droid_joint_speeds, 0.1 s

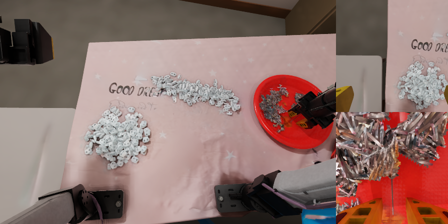R joints -43 107 64 -48 1 16, 228 -440 16, -2 1 -100, -85 -53 1, 24. L joints 12 79 98 -83 6 11, 280 272 306, 44 -2 -90, -1 -100 2, 94. Camera 61 25 570, 35 -5 -94, -5 -100 4

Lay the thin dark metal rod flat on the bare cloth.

[-0.02, 0.00, 0.00, 0.00, 0.00, -0.02, 0.76, 0.00, 0.00, 0.00, 0.00, 0.00, 0.00, 0.00]
